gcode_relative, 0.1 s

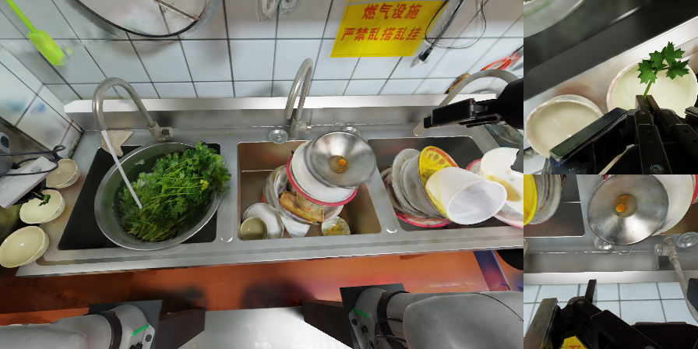R 353 -404 634, 51 2 -86, -1 100 1, 88. L 370 641 333, 2 18 -98, -90 42 6, 5. Camera 74 -3 937, 50 -6 -87, -6 -100 3

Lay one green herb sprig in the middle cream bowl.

T2 G91 G1 X-0.5 Y2.0 Z0.0 A0.0 B0.0 C0.0 S4.9
